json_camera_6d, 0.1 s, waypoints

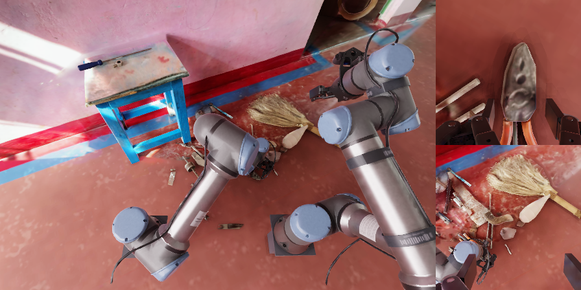R 374 -160 800, -2 7 100, 100 1 2, 88. L 198 159 1355, -3 53 85, -59 68 -44, 56. Camera 1254, 3 -53 -85
{"right": {"position": [0.374, -0.160, 0.800], "rotation": [0.009, -0.998, 0.068, 1.000, 0.010, 0.016], "gripper": 0.088}, "left": {"position": [0.198, 0.159, 1.355], "rotation": [0.806, 0.515, -0.291, -0.591, 0.676, -0.440], "gripper": 0.056}}

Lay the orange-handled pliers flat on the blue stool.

{"right": {"position": [0.374, -0.160, 0.800], "rotation": [0.009, -0.998, 0.068, 1.000, 0.010, 0.016], "gripper": 0.088}, "left": {"position": [0.199, 0.163, 1.363], "rotation": [0.804, 0.520, -0.289, -0.594, 0.674, -0.439], "gripper": 0.001}}
